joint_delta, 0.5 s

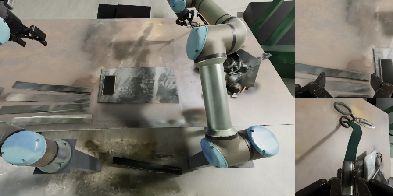R joints 100 -31 37 -94 -129 -168, 840 -335 137, 8 -62 -78, -5 -78 62, 22. L joints 71 -116 115 -106 -84 -198, 410 468 328, 31 1 -95, 1 -100 0, 87. Camera -114 0 749, 50 -2 -87, -3 -100 1

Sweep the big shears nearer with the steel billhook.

R521497495515502508478 L500500500500500500501
